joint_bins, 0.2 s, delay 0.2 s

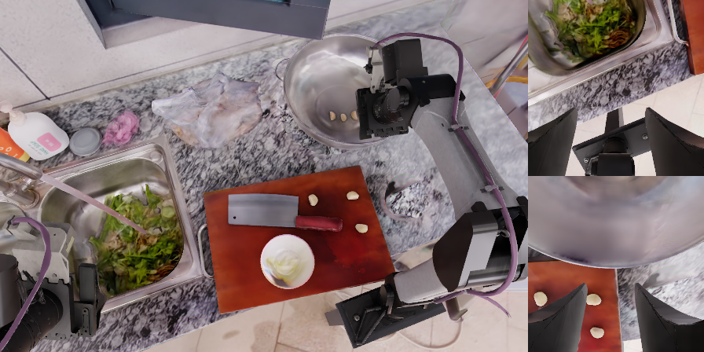R joints -12 92 82 -55 0 0, 344 -386 161, 41 -9 -91, -22 -98 0, 45. L joints -24 60 82 -76 0 1, 188 227 272, 53 -23 -82, -41 -91 -1, 64. Camera 46 -25 859, 37 -13 -92, -34 -94 0

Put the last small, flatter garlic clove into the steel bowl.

120 105 109 104 128 129 132 128 128 128 128 128 128 188
